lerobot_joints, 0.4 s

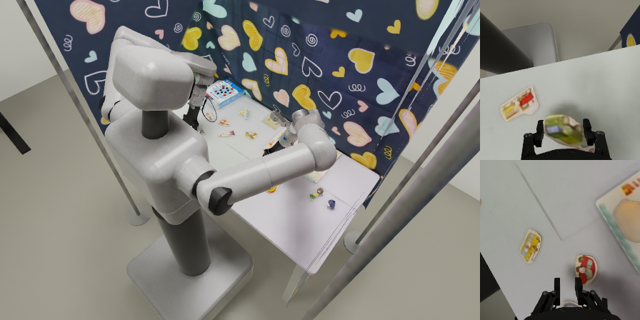R joints 95 25 -126 -73 84 49 45, 404 -90 70, -28 33 -90, 79 -46 -41, 21. L joints -107 48 137 -95 -5 -64 -64, 270 270 81, -49 -2 -87, 12 99 -9, 57. Camera -247 -557 1118, 43 42 -80, 70 -72 0
{"right_j1.pos": 95.0, "right_j2.pos": 25.1, "right_j3.pos": -125.6, "right_j4.pos": -72.5, "right_j5.pos": 83.5, "right_j6.pos": 48.7, "right_j7.pos": 44.7, "right_grip.pos": 30, "left_j1.pos": -106.7, "left_j2.pos": 48.2, "left_j3.pos": 136.5, "left_j4.pos": -94.6, "left_j5.pos": -4.8, "left_j6.pos": -64.5, "left_j7.pos": -63.7, "left_grip.pos": 82}

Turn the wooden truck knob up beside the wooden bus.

{"right_j1.pos": 94.1, "right_j2.pos": 27.3, "right_j3.pos": -125.3, "right_j4.pos": -70.3, "right_j5.pos": 86.2, "right_j6.pos": 49.2, "right_j7.pos": 50.1, "right_grip.pos": 32, "left_j1.pos": -105.9, "left_j2.pos": 45.7, "left_j3.pos": 131.6, "left_j4.pos": -95.1, "left_j5.pos": -6.1, "left_j6.pos": -61.0, "left_j7.pos": -59.2, "left_grip.pos": 24}
